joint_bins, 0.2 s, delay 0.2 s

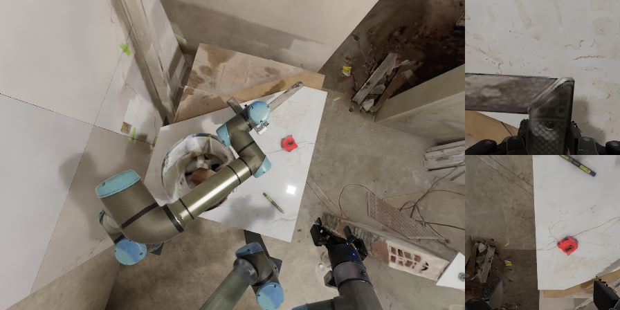R joints 44 -128 110 -96 -69 -41, 375 -363 449, 51 -1 -86, 0 100 -1, 87. L joints 53 -53 69 -108 -77 -94, 705 11 157, 16 17 -97, -84 54 -5, 40. Camera 440 -18 1139, 8 3 -100, 29 -96 -1

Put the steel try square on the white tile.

128 128 128 128 128 128 254 116 136 121 137 127 90 0
